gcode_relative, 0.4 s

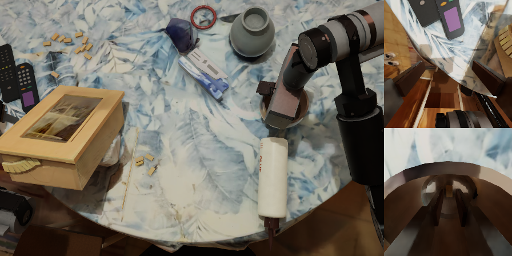R 569 -163 34, 0 0 -100, 97 -26 0, 18. L 477 468 95, -2 -1 -100, 2 -100 1, 74. Camera 370 -47 743, 18 10 -98, 9 -99 -9

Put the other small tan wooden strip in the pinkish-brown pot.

T1 G91 G1 X-8.6 Y13.1 Z67.2 A0.5 B-0.2 C-0.9 S19.5
